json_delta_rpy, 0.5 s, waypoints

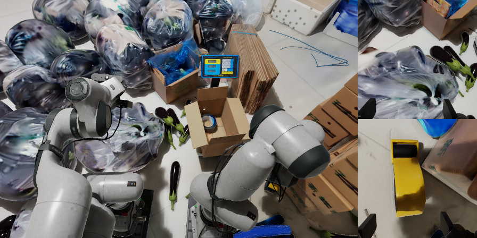R 207 -585 155, -9 -23 -97, -37 -90 25, 87. L 351 259 524, 47 0 -88, -1 -100 -1, 89. Camera -135 -48 1277, 51 4 -86, 11 -99 2

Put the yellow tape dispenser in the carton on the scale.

{"right": {"position": {"x": -4.3, "y": -14.6, "z": -53.3}, "rotation": {"roll": 0.0, "pitch": -0.2, "yaw": 0.1}, "grip": 0.96}}
